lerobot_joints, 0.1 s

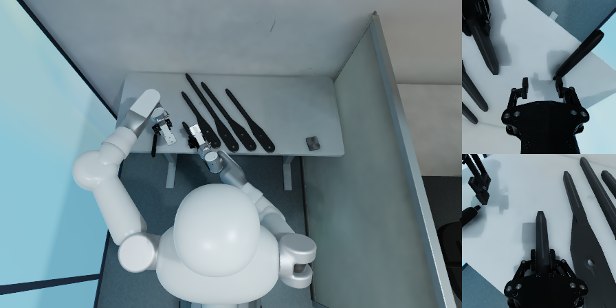R joints 35 -8 -51 -64 30 32 -17, 560 181 16, 71 50 -50, 57 -82 0, 24. L joints -104 33 123 -57 -7 -35 -70, 554 312 92, 7 5 -100, -57 82 0, 46. Camera -4 -19 1202, 38 0 -93, 5 -100 2
{"right_j1.pos": 35.5, "right_j2.pos": -8.3, "right_j3.pos": -50.9, "right_j4.pos": -63.6, "right_j5.pos": 30.5, "right_j6.pos": 32.0, "right_j7.pos": -16.7, "right_grip.pos": 34, "left_j1.pos": -103.5, "left_j2.pos": 32.6, "left_j3.pos": 122.8, "left_j4.pos": -56.8, "left_j5.pos": -6.6, "left_j6.pos": -35.2, "left_j7.pos": -69.7, "left_grip.pos": 65}

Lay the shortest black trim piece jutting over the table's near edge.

{"right_j1.pos": 36.6, "right_j2.pos": -7.3, "right_j3.pos": -53.2, "right_j4.pos": -63.4, "right_j5.pos": 33.5, "right_j6.pos": 30.9, "right_j7.pos": -17.8, "right_grip.pos": 16, "left_j1.pos": -103.5, "left_j2.pos": 32.6, "left_j3.pos": 122.8, "left_j4.pos": -56.8, "left_j5.pos": -6.6, "left_j6.pos": -35.2, "left_j7.pos": -69.7, "left_grip.pos": 66}
